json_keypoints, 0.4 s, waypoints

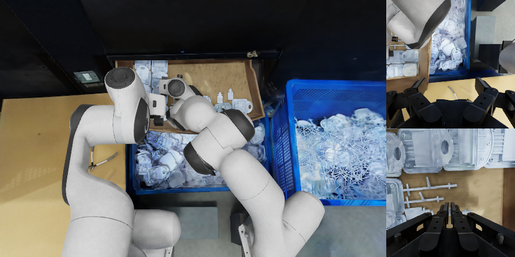R 674 129 411, 49 2 -87, 87 -9 49, 4. L 327 220 756, -1 -1 -100, -100 -1 1, 85. Camera 3 51 1622, 35 1 -94, 0 -100 -1
{"right": {"points": [615.7, 126.5, 515.8, 663.9, 129.6, 405.2, 685.0, 127.5, 417.0]}, "left": {"points": [328.1, 220.8, 875.7, 274.7, 219.3, 756.1, 379.6, 220.0, 755.3]}}

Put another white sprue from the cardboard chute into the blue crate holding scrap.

{"right": {"points": [598.1, 125.0, 533.9, 648.3, 126.5, 424.5, 665.6, 124.7, 434.2]}}
